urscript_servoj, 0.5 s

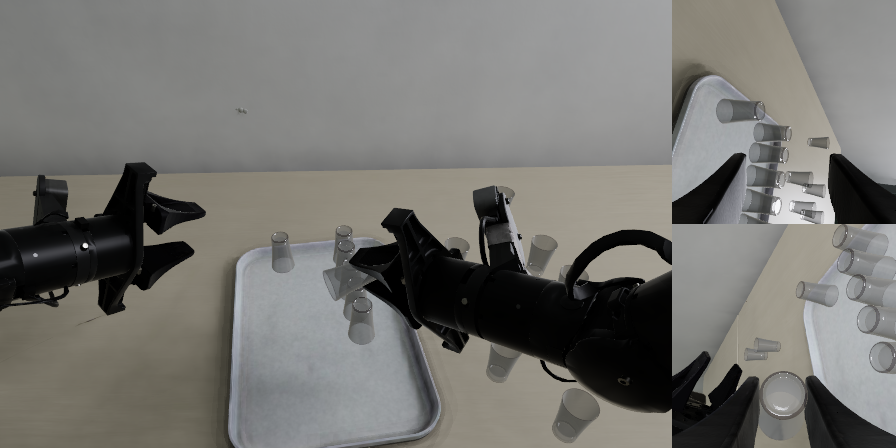R joints 27 102 -29 -24 -47 88, 329 -52 145, 64 68 -34, -6 -41 -91, 25. L joints -8 98 -35 44 -41 -104, 391 150 147, 73 -55 -40, 21 -38 90, 45. Camera 6 -21 462, 78 1 -63, 0 -100 -2
servoj([0.4722, 1.7755, -0.5085, -0.4196, -0.8166, 1.5276]) # right
rq_move(191) # right
servoj([-0.1478, 1.7122, -0.6193, 0.7688, -0.7083, -1.8161]) # left
rq_move(141) # left

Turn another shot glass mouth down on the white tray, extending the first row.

servoj([0.5211, 1.7953, -0.4940, -0.3666, -0.7015, 1.1218]) # right
rq_move(199) # right
servoj([-0.0386, 1.7284, -0.7364, 0.9270, -0.5026, -1.5987]) # left
